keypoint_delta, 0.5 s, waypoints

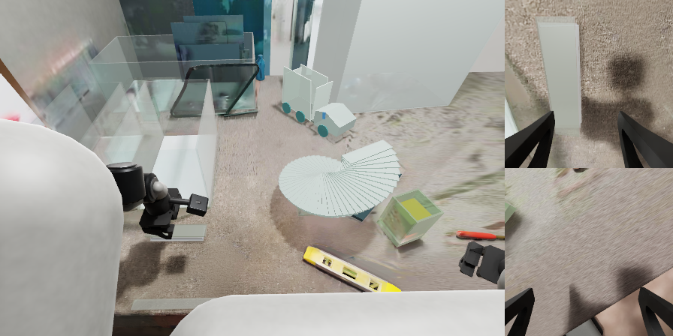R 495 552 211, 22 91 35, 85 0 -53, 89. L -219 551 336, 1 100 0, -1 0 -100, 55. Base. Camera 650, -1 71 70, 100 2 0

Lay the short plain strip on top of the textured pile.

R500500500 L497489486498501496497501505
